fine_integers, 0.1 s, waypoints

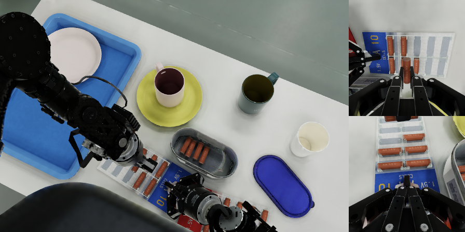R 241 51 17, 15 69 -70, 98 -21 0, 0. L 253 141 85, 4 -12 -99, 12 99 -11, 13. Camera 112 -23 1000, 30 14 -95, 42 -91 0
24070,5115,1728,-19674,-15846,-8221,0,25304,14067,8465,1775,30816,-1784,1329

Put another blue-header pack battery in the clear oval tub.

24065,5113,1736,-19731,-15769,-8293,43,33730,6202,9394,1191,29952,-2693,0
